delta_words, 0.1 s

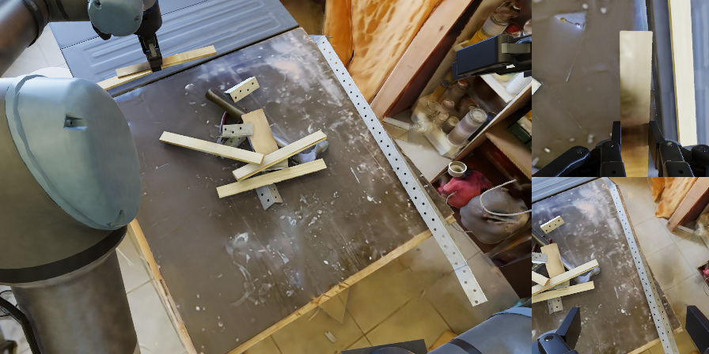R 295 340 319, -6 87 49, 99 1 11, 87. L -218 666 612, -3 100 3, -39 -4 92, 25. Camera 779, 5 90 44, 100 -6 0

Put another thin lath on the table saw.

R open 1 L left 67 down 5 away 42 tipnear 1 ccw 4 tipright 1 close 25
